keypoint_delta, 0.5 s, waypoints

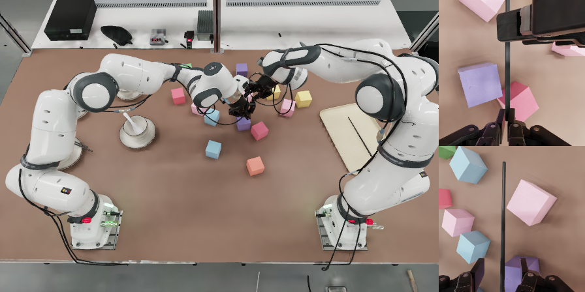R 150 979 762, -53 85 -2, 85 53 2, 47. L 138 990 658, 46 89 0, 89 -46 0, 5. Camera 1119, 0 89 45, 100 0 0

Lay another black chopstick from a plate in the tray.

R492510502492494502498501500 L498497499494504504503499504
